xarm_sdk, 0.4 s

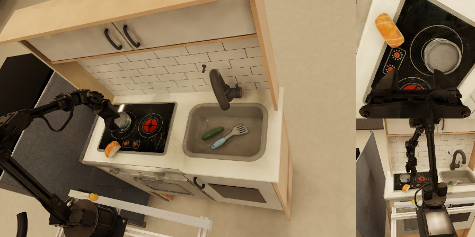R 301 81 147, -1 1 -100, 88 48 -1, 51. Camera 24 -500 767, 39 46 -80, 25 -88 -40
arm.set_servo_cartesian([300.8, 81.0, 147.4, -179.6, -0.8, 118.9])
arm.set_gripper_position(833)

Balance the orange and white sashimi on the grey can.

arm.set_servo_cartesian([230.2, 116.0, 134.6, -180.0, -1.0, 151.9])
arm.set_gripper_position(844)
